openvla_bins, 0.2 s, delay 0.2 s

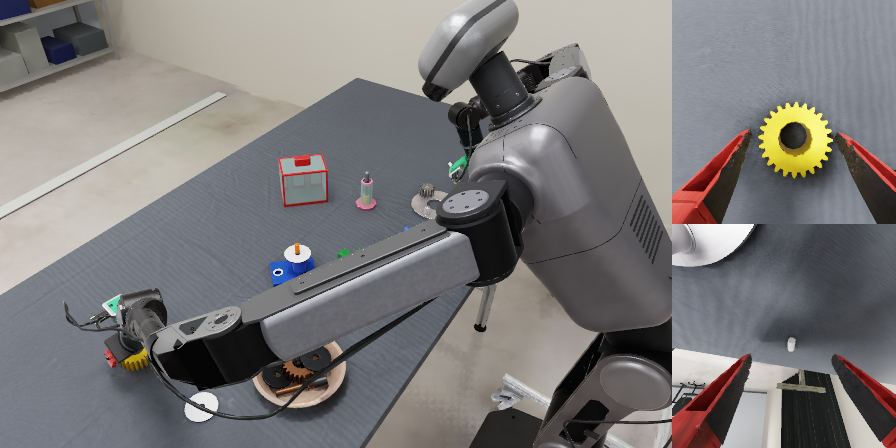R 435 -109 1510, 42 76 50, 20 -62 76, 89. L -408 253 1087, -36 46 81, 69 -45 56, 89. Camera 906, 0 -78 -63

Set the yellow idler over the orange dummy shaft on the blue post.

128 128 128 128 128 128 254 128 129 129 128 128 128 255
